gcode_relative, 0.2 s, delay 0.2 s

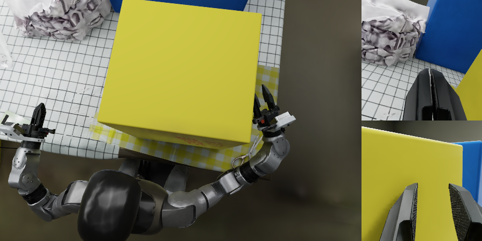R 357 -300 373, 81 49 32, 53 -84 -5, 27. L 233 335 277, 100 1 0, 1 -94 35, 0. Camera 148 -114 939, 16 2 -99, 16 -99 1

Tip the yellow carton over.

T1 G91 G1 X-0.6 Y15.5 Z10.9 A-0.5 B1.3 C0.8 S29.8
